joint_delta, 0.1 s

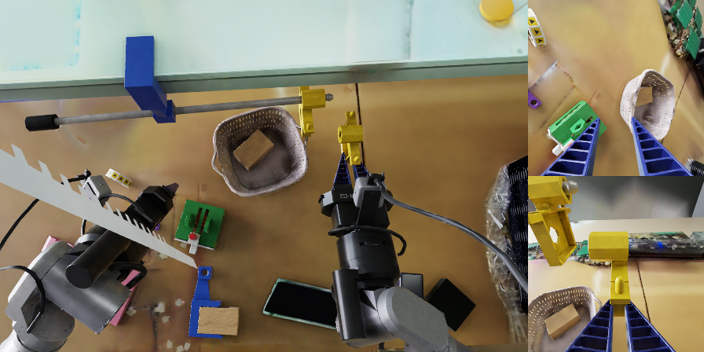R joints -15 -39 40 -134 29 65 -26, 459 -152 233, 97 6 -23, 5 -100 -3, 16. L joints -14 42 -10 -136 33 84 2, 404 188 175, 62 -17 -76, 53 -62 57, 41. Camera 253 2 924, 24 0 -97, 0 -100 0

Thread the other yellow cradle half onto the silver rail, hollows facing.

R425485467496406549447484 L467508505537496551504499
